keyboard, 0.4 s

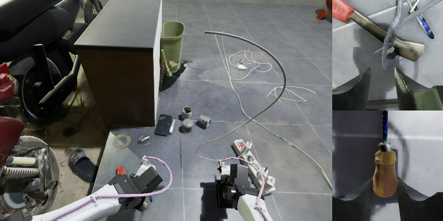R 256 800 214, -3 94 34, 100 3 -1, 31. L -113 743 211, -7 91 42, 91 23 -34, 34. Camera 821, 2 74 68, 100 -3 0

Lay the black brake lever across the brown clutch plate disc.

R> z17 L> x1
